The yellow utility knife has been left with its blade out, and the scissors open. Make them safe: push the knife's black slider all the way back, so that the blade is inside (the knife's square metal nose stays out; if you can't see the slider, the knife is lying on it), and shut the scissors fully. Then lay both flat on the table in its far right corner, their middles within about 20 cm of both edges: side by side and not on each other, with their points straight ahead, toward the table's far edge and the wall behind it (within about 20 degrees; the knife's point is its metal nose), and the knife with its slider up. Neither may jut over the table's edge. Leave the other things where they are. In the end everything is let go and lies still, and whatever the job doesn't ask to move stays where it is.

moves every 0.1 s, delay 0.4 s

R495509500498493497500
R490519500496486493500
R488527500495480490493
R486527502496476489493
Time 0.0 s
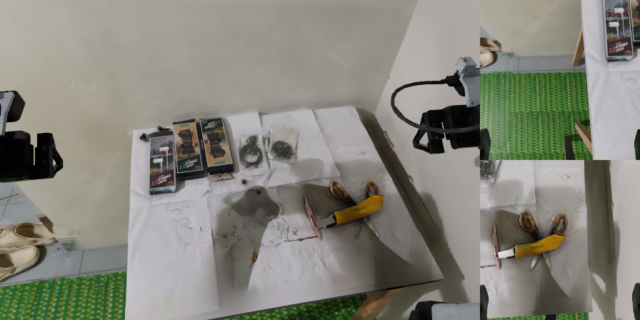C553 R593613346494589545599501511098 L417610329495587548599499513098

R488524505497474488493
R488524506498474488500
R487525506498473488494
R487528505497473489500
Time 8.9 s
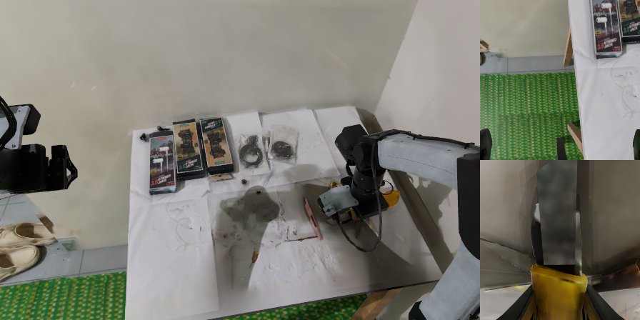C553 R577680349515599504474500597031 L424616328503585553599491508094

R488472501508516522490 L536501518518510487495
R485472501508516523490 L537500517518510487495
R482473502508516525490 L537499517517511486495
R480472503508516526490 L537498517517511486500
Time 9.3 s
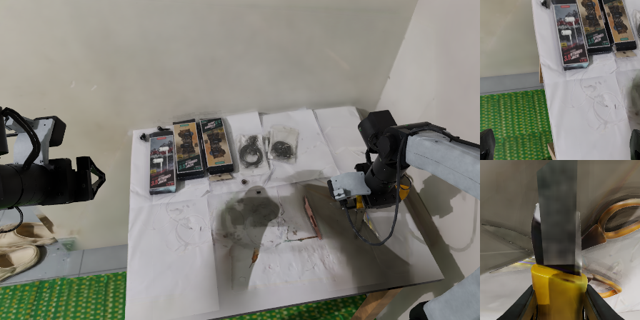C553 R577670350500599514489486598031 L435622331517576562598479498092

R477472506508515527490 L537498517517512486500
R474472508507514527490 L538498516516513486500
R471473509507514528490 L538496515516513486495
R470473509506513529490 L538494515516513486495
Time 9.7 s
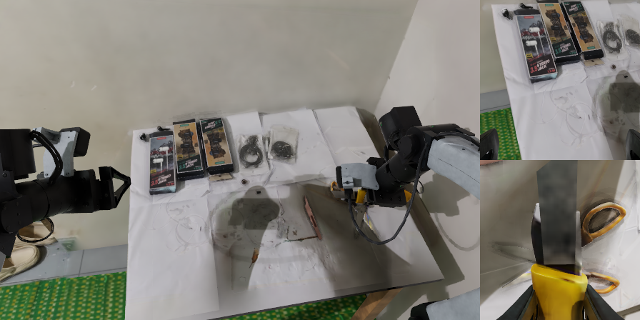C553 R575665349485597519505481598031 L444627333531568567594470487086

R469473509506512530490 L538494514516514486495
R468472511506511531490 L537495514515515486500
R466473511505510532490 L537496513514515486500
R465472512504509532490 L538496512514516486500
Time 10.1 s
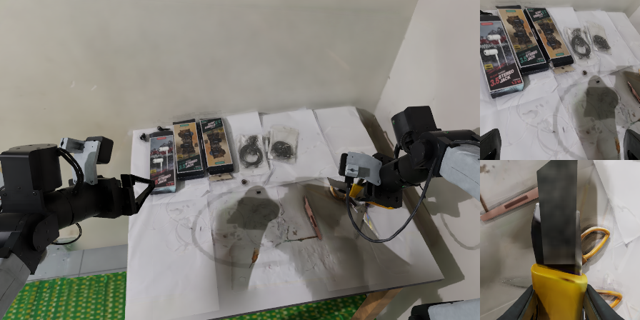C553 R569660349467591526524481595031 L455633335547557568588460474082

R463471512504507532490 L538495511514516486495
R462470513503505533490 L538494511514516487495
R461469512503503533490 L538493510514517487495
R460468512502501533490 L538492508515517487500
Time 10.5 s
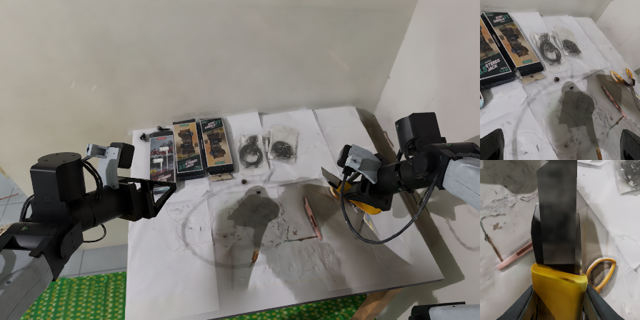C553 R561658349449580531539489591031 L465638338562545564577451459079

R459468511501499533490 L537493507514518487500
R459468511500497533490 L536493506514518488500
R459469510499494532490 L536493506514519488495
R459468509498492531490 L536493504513519488495
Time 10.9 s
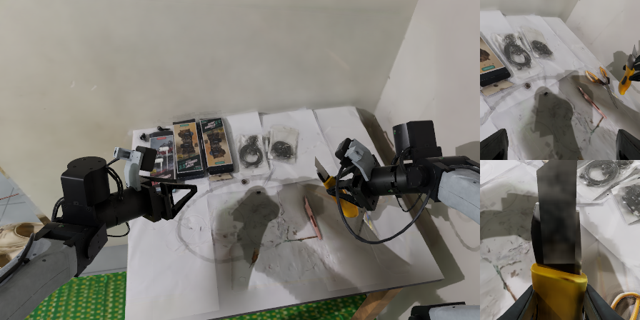C553 R553656351432565534548504588031 L476643341576534556564445446073

R459466508498490530490 L536492504513519488495
R459465507498488530490 L537488505514519488500
R461466505498486527490 L535485506515519489500
R465467503498486523490 L530486505514517490500
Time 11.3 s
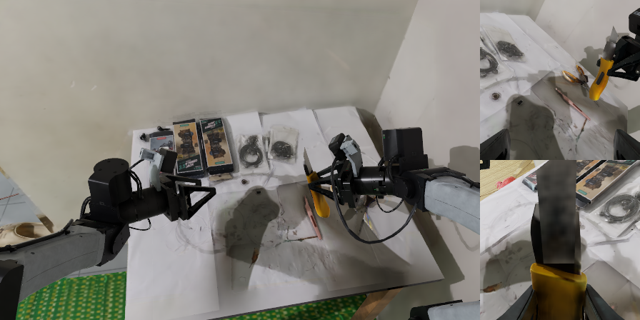C553 R540653352415544530543525587031 L487650344588523542547441434068

R471466502500487520490 L525487503512515492500
R480466502504490515490 L516487500510510494500
R484467504506491512490 L514489499508509495500
R485468504506491510490 L512492499507508496500
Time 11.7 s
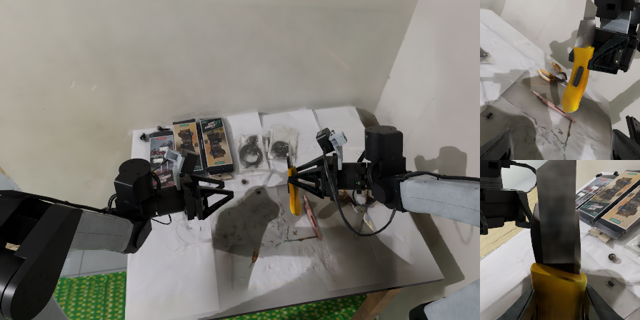C553 R529651354405525518528544586031 L498653346595512527529441424066

R484472504506491509490 L513496501506508496500
R485477502505492508490 L512497501505507497500
R486479501504492508490 L511497501505506497500
R487479502504493507490 L511496501505506497500
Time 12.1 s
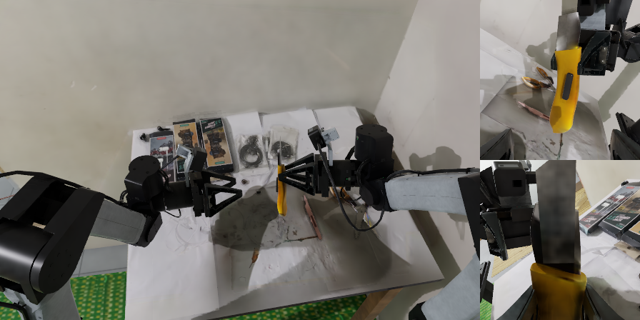C553 R524648354402516511518549585031 L501652346598507520521444420066

R487478503505493507490 L511497501504506497500
R490478502506494506490 L509498500504505498500
R493480502507495505490 L506497499504504498500
R495482501507497505490 L504496499503503499500
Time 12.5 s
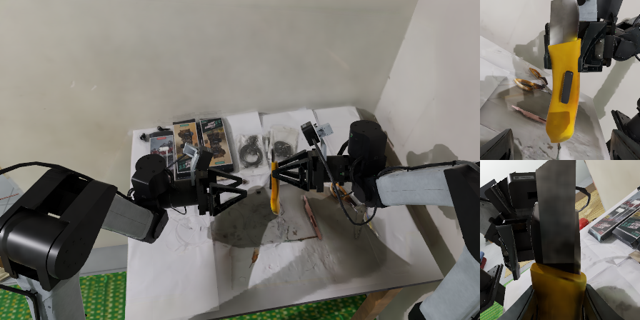C553 R521647354401511505510553584031 L504653347599505515515445418066

R496484502507497504490 L504496500503502499500
R496485502507498504490 L503496501503502499500
R496486502507498503490 L503496501503502499500
R497487502506498503490 L503498500
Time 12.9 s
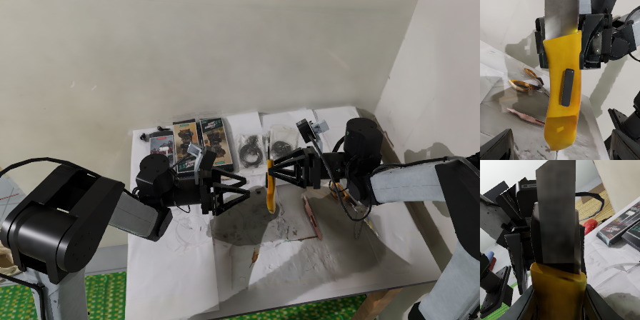C553 R519645355400509501506554584031 L506653347599504511512446417066

R498491501505499502490 L502499500
R499496500
hold
hold
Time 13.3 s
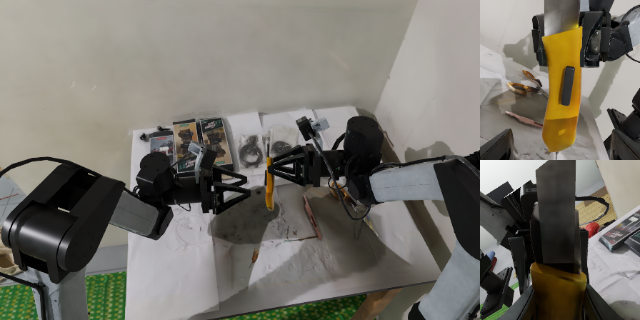C553 R518642355400506500503551586031 L507652347599503510510447415066

hold
R500502500
hold
R500502500
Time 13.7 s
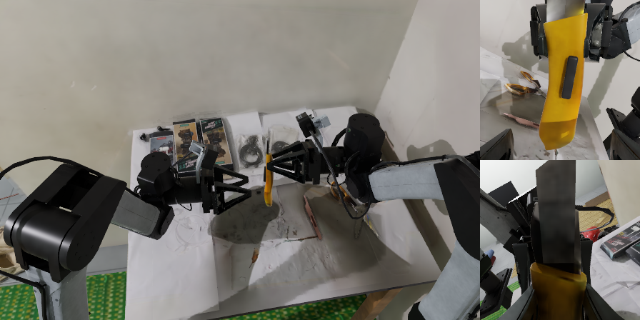C553 R518641355400505499502548588031 L507652347600502509509448415066

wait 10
L509500501
L517500501
L521500501
L520501501
L515502504
L511503505498497501500
L510503504498497501500
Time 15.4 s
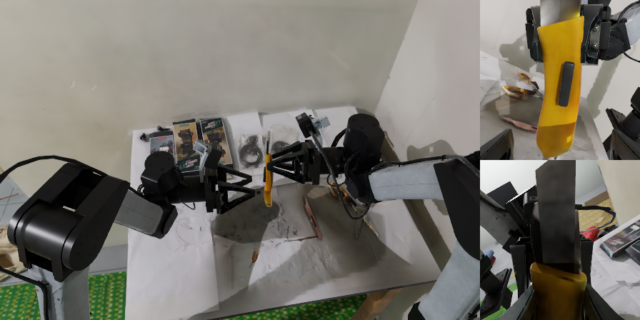C553 R518641355400505500502549587031 L510651347600502508507449414066

L509503503499498501500
L510503503
L510503503
L507503503
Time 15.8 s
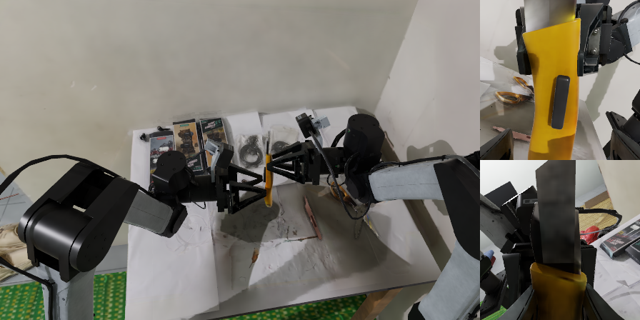C553 R518641355400505500502549587031 L515651347600501507507450414066

L504503502
L501503502
L501503502
L501503502
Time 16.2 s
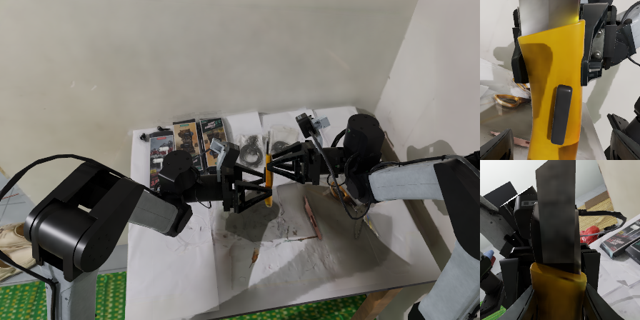C553 R518641355400505500502549587031 L518651347600501507507450414066

L501503502
L501502501
hold
hold
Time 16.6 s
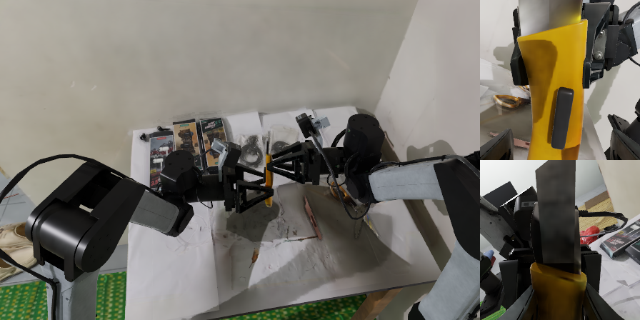C553 R518641355400505500502549587031 L518651348600502508508449414066

hold
hold
hold
L500499500500500500460
